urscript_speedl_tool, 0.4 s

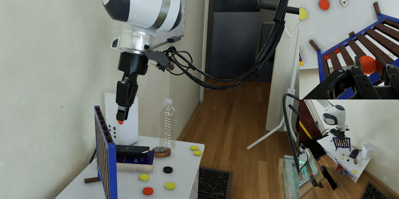R -71 274 732, -20 95 -25, -16 -29 -95, 30. Camera 524, 0 30 95, 100 0 0

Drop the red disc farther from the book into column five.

speedl(in_tool([-0.056, 0.016, -0.018, 0.11, -0.38, -0.53]), a=5)
rq_move(254)
